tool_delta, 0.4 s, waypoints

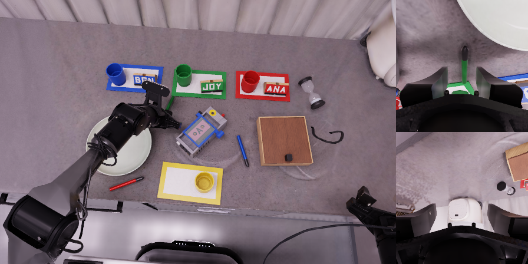R 407 570 49, 42 64 65, -84 0 54, 84. L -107 718 329, 19 87 45, -93 0 38, 38. Camera 762, 1 94 35, 100 -1 0

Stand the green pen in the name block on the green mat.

R500500500500500500501 L497501522500498500499
